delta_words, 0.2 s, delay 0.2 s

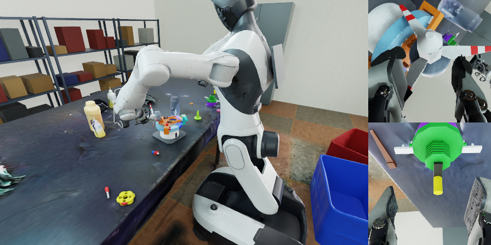R 219 488 1556, 19 96 19, -73 1 69, 74. L -225 500 1005, 20 58 79, -27 -75 61, 46. Camera 684, 0 47 88, 100 0 0

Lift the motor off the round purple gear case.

R right 21 down 30 away 32 tipaway 0 open 1 L tipaway 0 open 1
